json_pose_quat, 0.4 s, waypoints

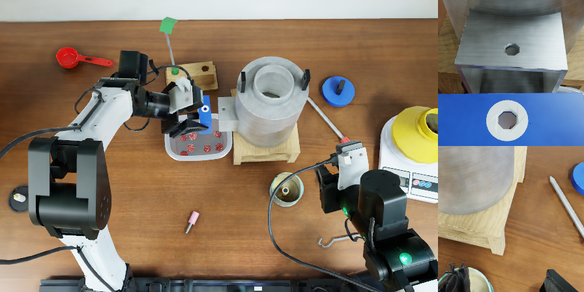R 247 -179 185, 78 22 -59, 27 -96 0, 33. L 392 84 127, 9 -83 -55, -99 -12 0, 68. Camera 30 33 898, 35 1 -94, 1 -100 -1
{"right": {"position": [0.247, -0.179, 0.185], "rotation": [0.060, -0.883, -0.123, -0.449], "gripper": 0.033}, "left": {"position": [0.392, 0.084, 0.127], "rotation": [0.317, 0.658, -0.585, 0.353], "gripper": 0.068}}

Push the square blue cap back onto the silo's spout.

{"right": {"position": [0.248, -0.178, 0.190], "rotation": [0.063, -0.881, -0.125, -0.452], "gripper": 0.034}, "left": {"position": [0.391, 0.071, 0.128], "rotation": [0.318, 0.659, -0.588, 0.345], "gripper": 0.027}}
